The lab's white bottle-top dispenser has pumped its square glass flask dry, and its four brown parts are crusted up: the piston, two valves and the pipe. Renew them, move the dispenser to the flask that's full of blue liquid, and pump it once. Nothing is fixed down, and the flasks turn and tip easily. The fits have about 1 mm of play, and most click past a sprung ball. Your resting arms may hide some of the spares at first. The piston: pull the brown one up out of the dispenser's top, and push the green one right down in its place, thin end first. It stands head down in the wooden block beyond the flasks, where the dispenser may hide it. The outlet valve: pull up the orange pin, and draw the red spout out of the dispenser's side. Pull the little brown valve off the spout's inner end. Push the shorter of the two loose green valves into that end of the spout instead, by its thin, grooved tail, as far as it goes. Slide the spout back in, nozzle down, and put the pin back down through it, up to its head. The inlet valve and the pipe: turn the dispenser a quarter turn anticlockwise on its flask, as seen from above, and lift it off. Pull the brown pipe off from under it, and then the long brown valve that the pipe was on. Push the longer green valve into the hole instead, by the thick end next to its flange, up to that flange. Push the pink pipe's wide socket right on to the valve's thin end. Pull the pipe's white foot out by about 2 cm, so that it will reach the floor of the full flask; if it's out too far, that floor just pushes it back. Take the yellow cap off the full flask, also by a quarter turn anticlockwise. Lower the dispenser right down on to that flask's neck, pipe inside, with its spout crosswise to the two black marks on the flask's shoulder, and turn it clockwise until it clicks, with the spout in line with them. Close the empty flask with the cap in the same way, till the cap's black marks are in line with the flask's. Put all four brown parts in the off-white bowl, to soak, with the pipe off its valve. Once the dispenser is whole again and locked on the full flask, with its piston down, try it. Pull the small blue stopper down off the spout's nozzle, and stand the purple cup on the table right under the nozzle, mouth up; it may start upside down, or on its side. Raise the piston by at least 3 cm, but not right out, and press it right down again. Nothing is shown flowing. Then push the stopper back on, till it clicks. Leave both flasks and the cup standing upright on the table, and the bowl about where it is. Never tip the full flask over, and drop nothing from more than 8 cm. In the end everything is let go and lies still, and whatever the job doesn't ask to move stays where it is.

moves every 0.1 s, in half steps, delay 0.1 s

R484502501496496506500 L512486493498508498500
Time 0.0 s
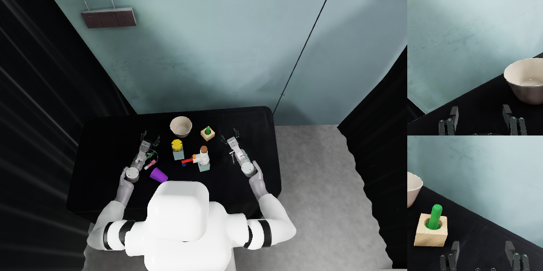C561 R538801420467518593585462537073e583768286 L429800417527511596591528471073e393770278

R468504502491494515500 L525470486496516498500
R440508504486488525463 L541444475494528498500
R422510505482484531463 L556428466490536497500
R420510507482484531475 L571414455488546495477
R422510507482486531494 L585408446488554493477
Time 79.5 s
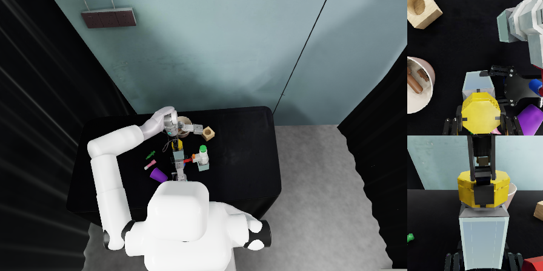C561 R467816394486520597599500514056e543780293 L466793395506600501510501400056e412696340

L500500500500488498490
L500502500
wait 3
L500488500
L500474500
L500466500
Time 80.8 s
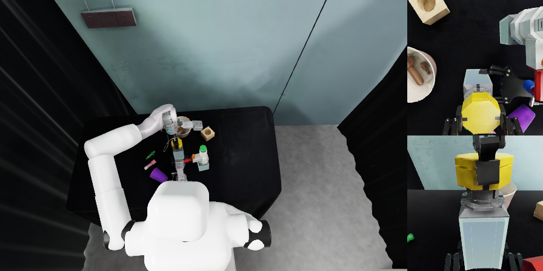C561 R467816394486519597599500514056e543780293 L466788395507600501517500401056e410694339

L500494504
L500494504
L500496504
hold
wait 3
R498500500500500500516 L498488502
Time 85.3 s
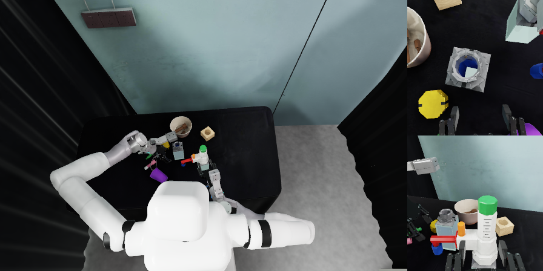C561 R503779366470519594595498531052e599754280 L454804383546587519536501407071e377713318

R503482518498506502500 L549500421518506439500
R501486510 L551510445518508441500
R500496502 L554530472515506451500
R500498502 L554548491511506457500
L567554506506506472500
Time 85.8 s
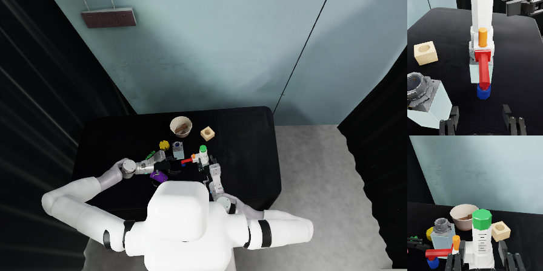C561 R504775369473519594596499528052e598755281 L469804370584546527530501404071e369726304

L571560515503502484500
L571542519501502490500
L563534514
L547520513
L537516510e525526510
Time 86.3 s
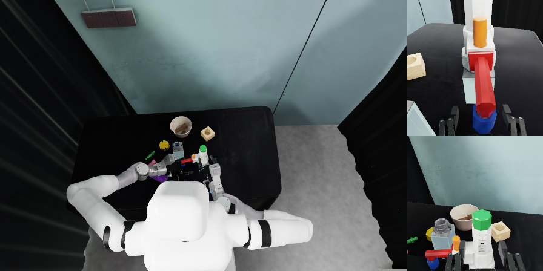C561 R504775369473519594596499528052e598755282 L486814373590535526527500404071e381739314

L518512507e512516501
L506504500
hold
hold
R499504516 L512508503
R496508530 L525512508500504500500
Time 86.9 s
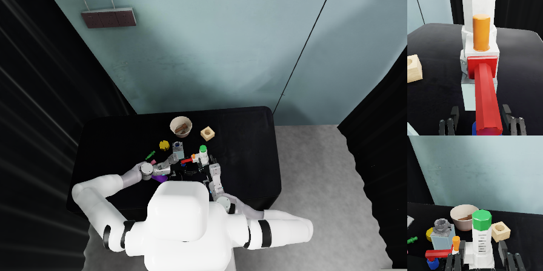C561 R504775370473519594596500528052e597756282 L489816375590535526527500404071e384742316

R493508541 L537516512500506500500
R489508545 L541516513500506500500
R490506539 L537514508
R492504531 L528510506500504500500
R495502516500500500460 L514506503500502500460
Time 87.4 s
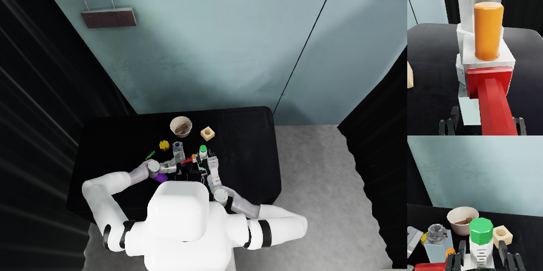C561 R502777380473519594596499528052e594759286 L498820377591535522523500403071e391745320

R498500506500500500460 L504502502500500500460
R500500500500498500461 L500502500500500500460
R500500500500498500465 L500502500500500500460
R500500500500500500465 L498500500500500500460
R500500500498500500465 L498500500500500500460
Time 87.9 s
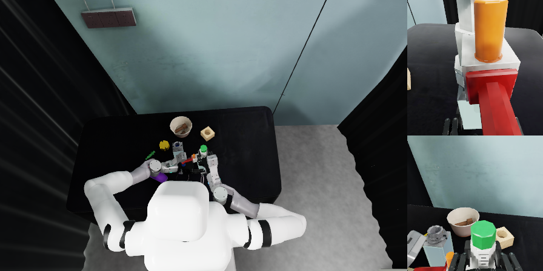C561 R502777380472519594596499528036e593759287 L499820377591535521523501403056e393746321

hold
hold
hold
hold
R500500500500488500490
R498500500500478500490 L500500500500502500490
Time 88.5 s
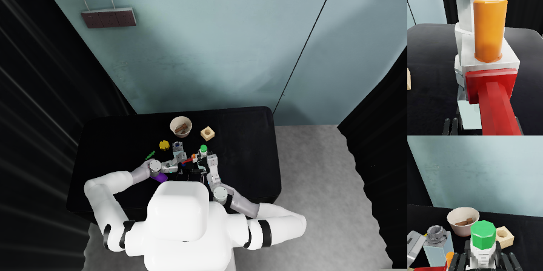C561 R501777380469520593595500532035e595756287 L499820377591535521523501403056e393746321

R502500500502468500490
R502500502502460500490 L502500502500504500490
R504500502500458498490
R504500502500458498490 L502500500500504500490
R502500502500456498490
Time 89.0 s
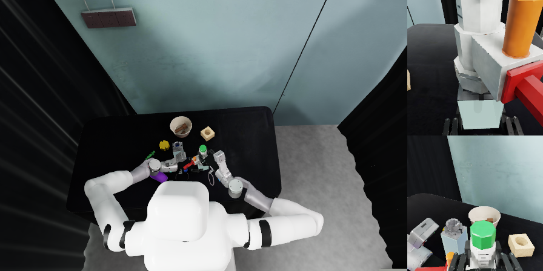C561 R500777380438520576578500563035e604744287 L499820377592535519520501402056e393746321

R502500502502458498490 L500500500500504500490
R504500504502458500490 L500500500
R504500504500458500490 L500500502500504500490
R502500504500458498490
R500500506500458500490 L500500502500504500490
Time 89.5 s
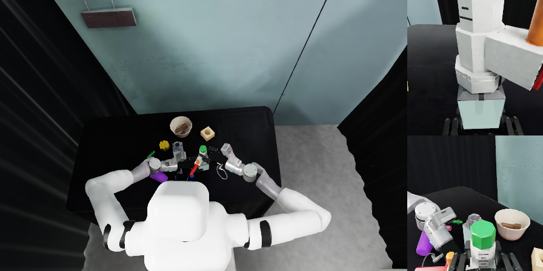C561 R500777379415520549550500587035e606738290 L499820377592535517518500402056e394746322

R501500508500458500490
R501500508502460500490 L498500502500504500490
R499500508502460500490
R498500506500458500490 L498500502500504500490
R499500508500458500490
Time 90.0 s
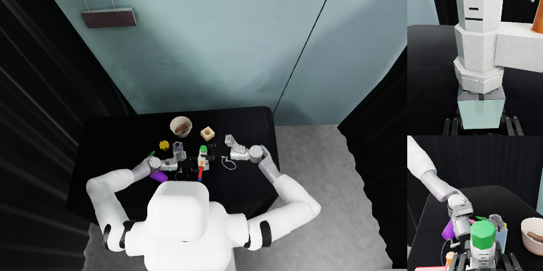C561 R500777378402520508508500600035e599742303 L499820377593535514515500401056e395746322

R497500508502458500490 L498500502500504500490
R497500508502470500490
R497500508500480500490
R498500506500490500490
R496500506
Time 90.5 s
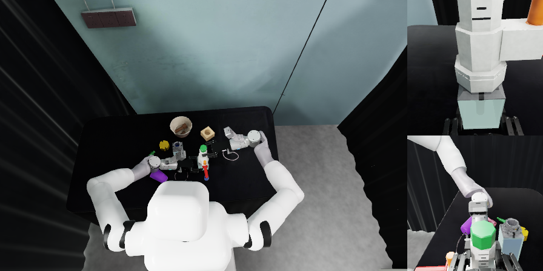C561 R500777378403520484483500599035e589745315 L499820378593535514515500401056e395746323

hold
L502500496
L502500496
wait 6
R500488500
R500474500
R502464502
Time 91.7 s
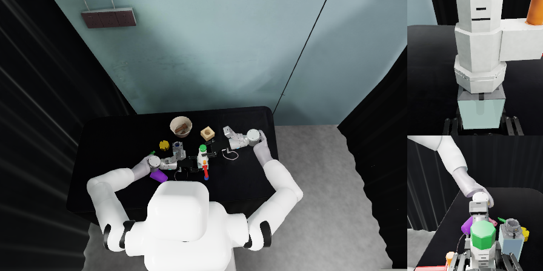C561 R499777378404521483482500598035e588744316 L499820378593535513514500401056e395746323

R502458504
R500470504e510478505
R500482502e506482506
R500496496
R498494496
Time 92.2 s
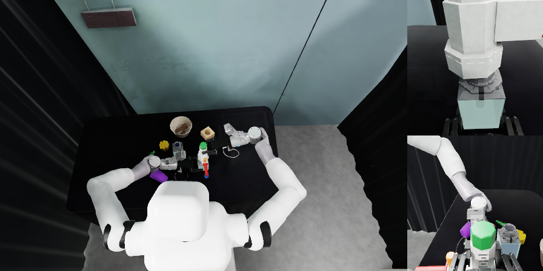C561 R500772379404521484483500599035e590741317 L499820377593535513513500401056e395746323

R498494496
R498494496
R498496496
R500498498
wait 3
R500478500500508500490 L500500502500500500517
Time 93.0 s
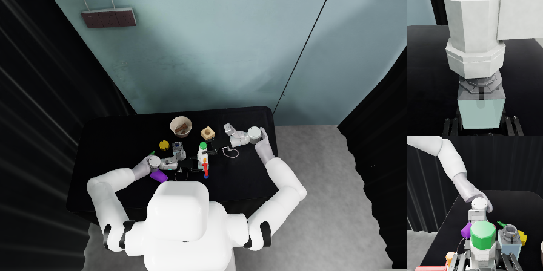C561 R500772379404520483483500599035e591741316 L499820377593535513513500401056e395746323

R500458500500516500490 L500500502500500500517
R502434498500524502490 L500500500500500500515
R502424498500530500490
R504420494502530500490 L484492497500496500500
R504422494502530500490 L465486492
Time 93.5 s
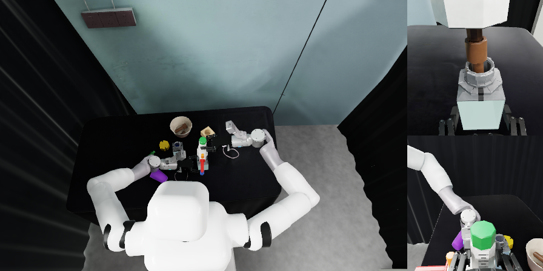C561 R499755380402519506506500600035e600735307 L498819377593535514515500401072e393745321

R502444502498520500490 L443480490500492502500
R501462510498512502490 L433474486500488502500
R499478540493506508490 L449464485500482506500
R500482560489498515490 L471456488499478510500
R498488562489498513490 L499424490501470512466
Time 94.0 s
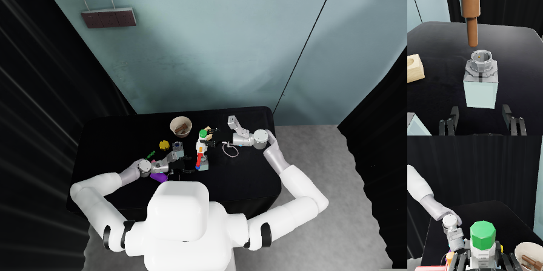C561 R499746386402514514515507599035e603732304 L486812375588539526528501404072e381738314

R497490550493500510490 L510404495503460514466
R498494524496500506490 L524378506510466499477
R499500510 L529368522517472489494e485496479
L518388535519482483500e493506484
L510408533519492477500
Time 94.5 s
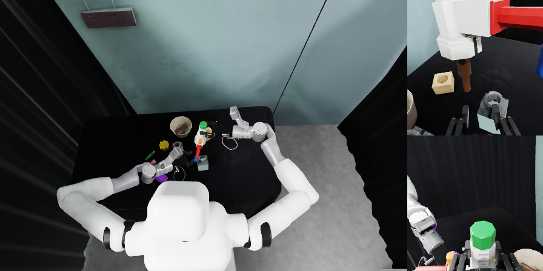C561 R499744392401510513514511598035e599735310 L490788379577536553554508416039e374732308

L498442530513496481500
L497462522509498487500
L497484512504498494500
L498496504
hold
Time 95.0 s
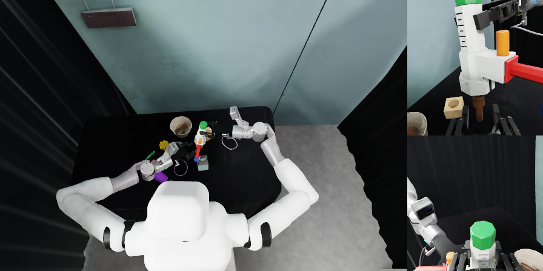C561 R499744392401510513514511598035e598735310 L490776384579522558558508419039e374733308

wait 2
L506504508502504494500
L513506513501510488500
L523512521501510490500
L530512526501506492500
L529508520500504494500
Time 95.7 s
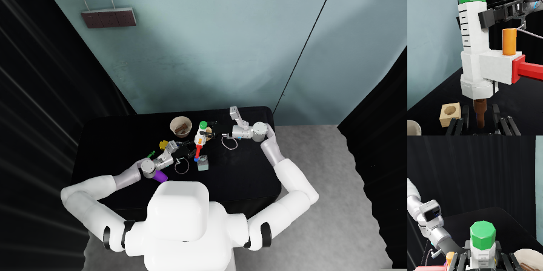C561 R499744392401510513514511598035e598735310 L494777387583515554554505416039e376736310

L523506515
L512502507500500500461
L506500502500500500461
L502500500500500500474
L502500500500500500479
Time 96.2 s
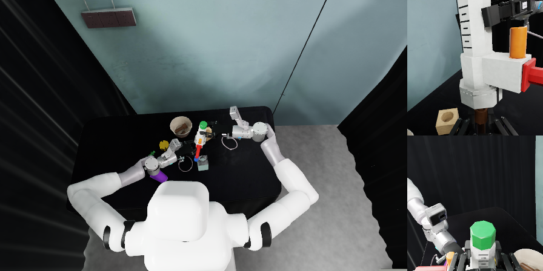C561 R499744392401510513514511598035e598735310 L497778390584514553553504415021e380738313

L500500500500500500479
L500500500500500500479
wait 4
L500512498
L498522498
L496534496
L494542496
L498526496
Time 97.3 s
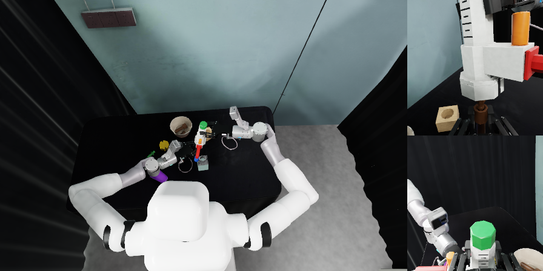C561 R499745392401511513514511598035e598735310 L496783390584514553553504415022e381739313

L500510496
hold
hold
L493506516497498510490
L484510535495494518490
L472508568492486531490
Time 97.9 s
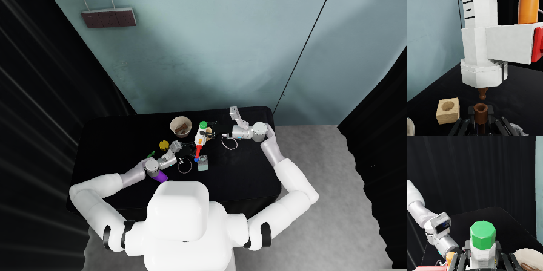C561 R499745392401511513514511598035e598735310 L495786392582519554554505416022e382739315

L464514590489482541490
L455510615487480547490
L450512627485478553490
L448512630485478553490
L450514627487478551490e589474572
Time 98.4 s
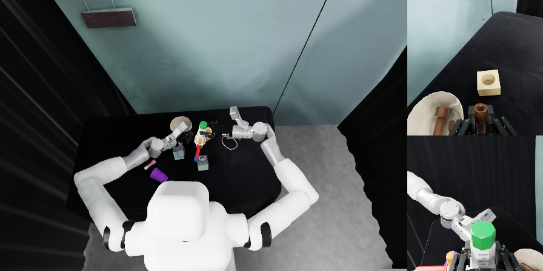C561 R499745392401510513515511598035e598735310 L484793417556557560563518425022e389731326

L455518609489482545490e592484560
L464522590490484535490
L476536560493490522490
L486552533497494514490
L491552513498498506490
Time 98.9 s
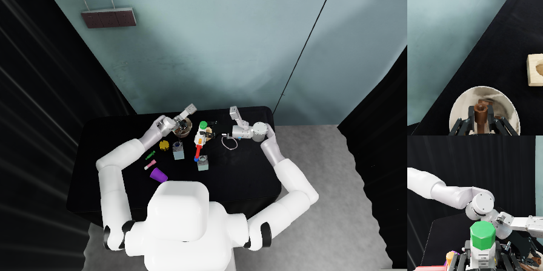C561 R499745392401510513515511598035e598735310 L474801439526576560565532431022e409727338

L498546502
L498524500
L500510498
hold
hold
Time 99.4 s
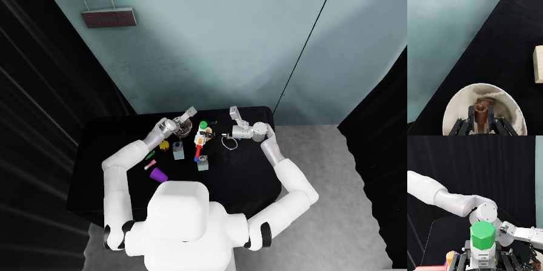C561 R499745392401510513515511598035e598735310 L473808440525577559565532431022e413730339

L500500500500500500514
L500500500500500500514
L500500500500500500512
hold
hold
hold
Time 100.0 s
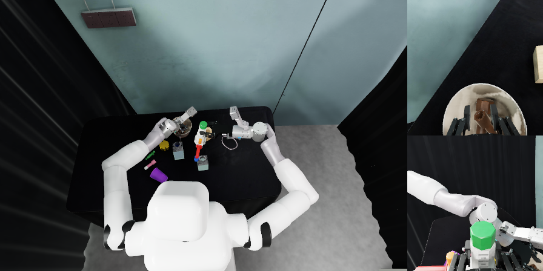C561 R499745392401510513515511598035e598735310 L473808440525577559565532431034e413730339

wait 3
L500482500
L500462500
L498446498504500500500
L496440494506500502500
R503494516498502498490 L490450469516504503500
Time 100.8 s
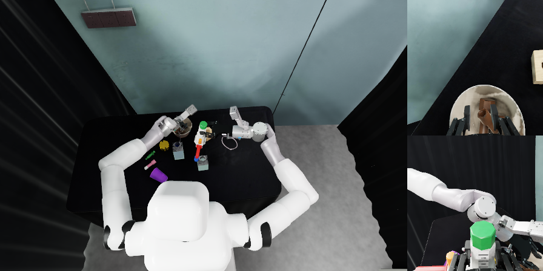C561 R499745392401510513515511598035e598735312 L473800438524576560564534431034e407728337

R504490534496506498490 L487456449526506504500
R506480562494510498490 L489454427532502494500
R505474584492514497490 L499438418537498484500
R492470601488522495490 L507428421534486466500
R479472606484528493490 L515426427529478452500e454564433
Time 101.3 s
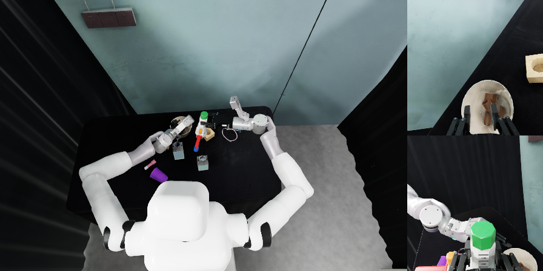C561 R500741406403514522524516596035e594734317 L471786425527555579568547444034e392731328

R456484591477536491490 L520438435523470446500e482574445
R441494580473542490490 L518452443517464445500
R431508550469544488490 L519468451511468451500
R430516537467548488490 L521476459507474459500
R441522516471540490490e438540526 L514486473504482474500
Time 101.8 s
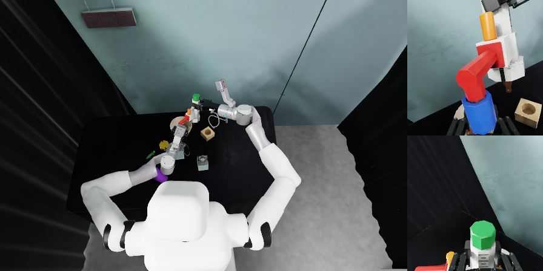C561 R490741429421532552561534572035e583734327 L474771412519527594595519475034e389746317

R450524507475534492490e435540522 L513488481503490482500
R464514502484524495490 L503494492501494490500
R474508498490514497490 L502498496
R488504501496508498490 Le501510492
R494502498 Le501510492
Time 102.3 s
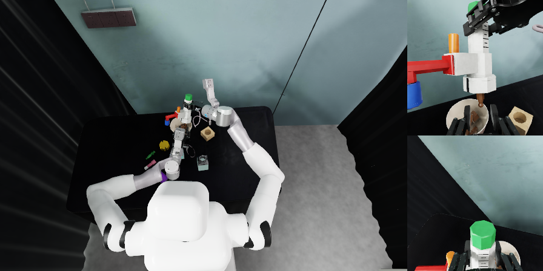C561 R481745431438546563578540547035e571740331 L476769409515523596598508483034e392751316

hold
hold
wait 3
L503502522
L507506544
L503506548
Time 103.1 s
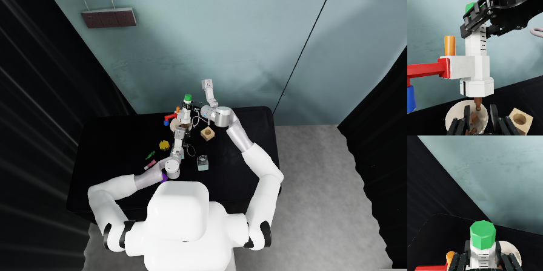C561 R481745431438546563578540548035e571741332 L477770411516523596598508482034e393752316

L503506544
L502504526500500500466
L499500510500498500466
L498498502500498500478
L500498502500500498487
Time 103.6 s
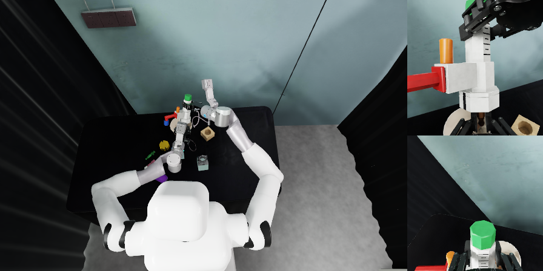C561 R481745431438546564579540548035e571741331 L478771418515523596598508483014e396752319

L500500502500500500487
L500500502500500500487
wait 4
L498508496
L497516492
L495524488
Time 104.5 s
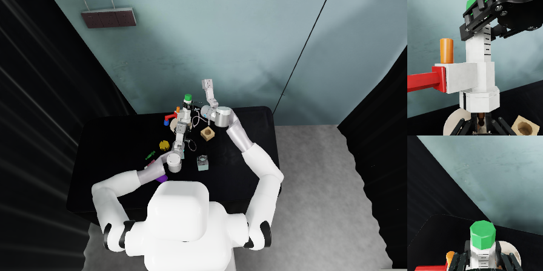C561 R481745431438546563578540548035e571741331 L477771418515522596598507483013e396752319

L495532486
R502496502 L495542482
R502494504 L494552476
L489542485498502496490
L482536495496502494490
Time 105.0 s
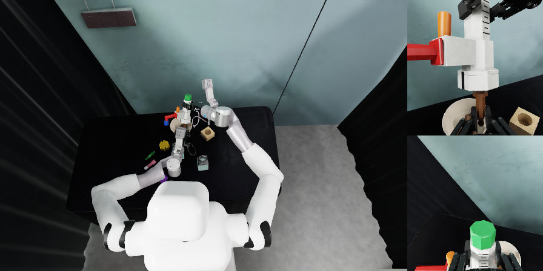C561 R481745431438546564579540548035e571741331 L477778415516523596598507482013e395753316

L459534517487502485490
L446532532478504473490
L426528559472504470490
L423532575466506468490
L439528586465504484490
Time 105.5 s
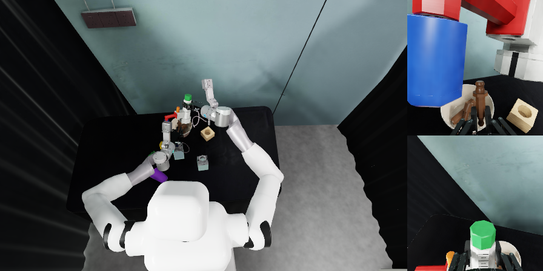C561 R481745431438546564579540548035e571741332 L465789424530539587595478477013e391750315

L461526587464504500490
L502524564465502514490
L515524547470498526490e574484567
L537532518472498534490e586492561
L538540502474494538490
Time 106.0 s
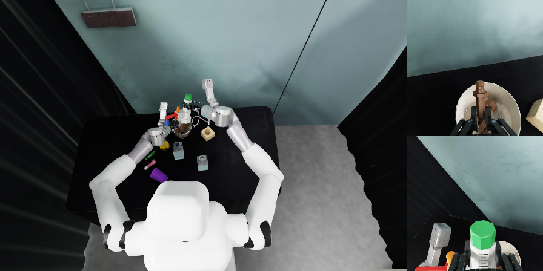C561 R481745432439546564579539547036e571740331 L462798437522566572597485484014e399745325

R494502494 L546550495484498525490
R487502491498496502464 L540562495491502515490
R475498484498492504462 L516562493495500510490
R469496480498492504461 L514548493
R469496480498492504460 L512524495
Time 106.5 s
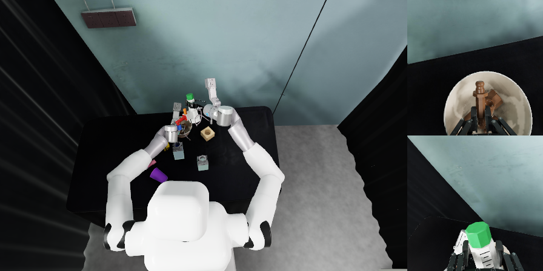C561 R485746434442547566581538545043e572740331 L467811437507576565599501488014e414745332

R469496482498492504460 L510512493
R471496482498492504460 L510506493
R471496482498492504490 L510504493
R473498482498492504490 L510504493
R473498482498492504490 L510504493
R473498484498492504490 L510504495
R473498484498492504490 L510504495
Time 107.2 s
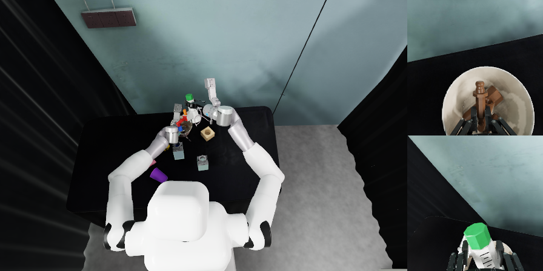C561 R485745434441547566581538545043e572740331 L467812437507576565599501488014e415746332

R473498482498494504490 L510504495
R473498482498494504490 L510504495
R473498482500492504490 L510504493
R473498482500492504490 L510504493
R473500482498492502490 L510504495
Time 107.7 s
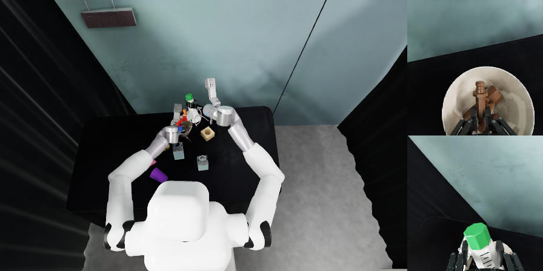C561 R485745434441546566580538545043e572740331 L467812437507576565599501488014e415746332

R475500482498494502490 L510504495
R475500484498494502490 L510504493
R473500484498492502490 L510504493
R473500484498492502490 L510504495
R473500484498494504490 L508504495
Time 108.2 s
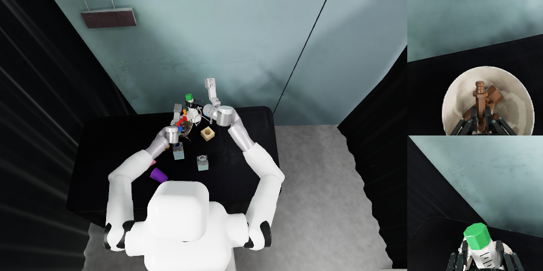C561 R485745434441547566580538546043e572740331 L467812437507576565599501488014e415746332

R475502484498494504490 L508504495
R475500482498494504490 L510504493
R475500482498492502490 L510504493
R473500482498492502490 L508504495
R477500483502488500490 L508504495
R483500485504482500490 L508504495
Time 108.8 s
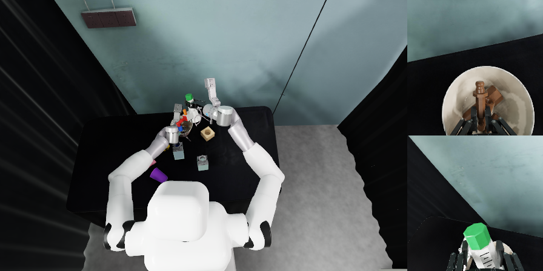C561 R484744434440546566580537547043e572740331 L467812437507576565599501488014e415746332

R489504487506480498490 L508504495
R500508494506482494490 L508504495
R512508503508486494490 L508504495
R520504507510490493490 L504502496
R520504507508490494490 L500502496
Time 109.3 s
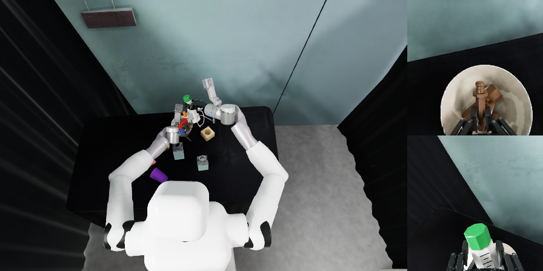C561 R483744431431543558572531562043e575736331 L468813437508576564599501487014e415746332

R518502507508488494490
R519502509510488493490
R519504509510488493490
R528502506508492495490
R536498504506494496490
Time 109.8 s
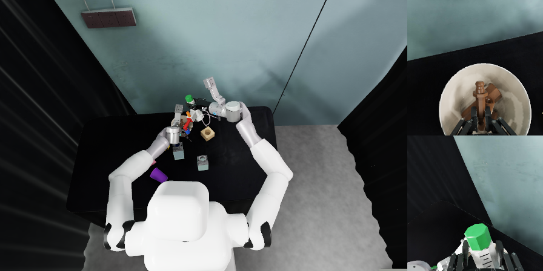C561 R486744432426542552565523573042e578732331 L468813437508576564599501487013e415746332

R544498499
R546496495
R546496493
R544494491
R540496491
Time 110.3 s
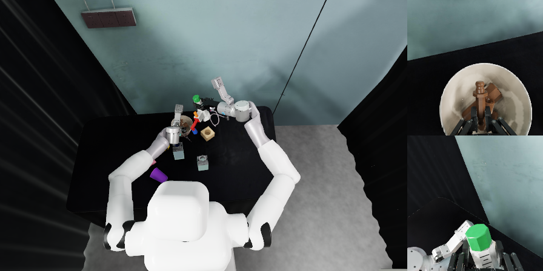C561 R495743431426542552564521574041e584730328 L468813436508576564599501487014e415746332

R534496494
R520500497
R510502499
R504502500
hold
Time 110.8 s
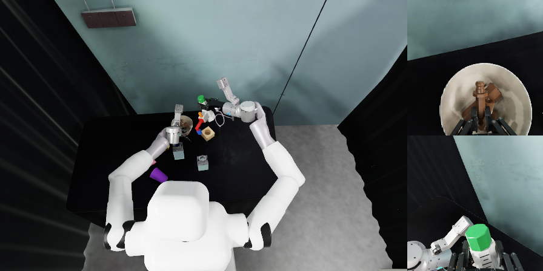C561 R500742430426543552564521574041e587730325 L468813436508576564599501487014e415746332

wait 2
R501498484503496508490 L500500502500500500514
R498494466505492514490 L500500502500500500514
R495500454507490520490 L500500500500500500512
R491502450509490521490
R487514453509490521490 L502480500
R483518455512490523490 L502458500
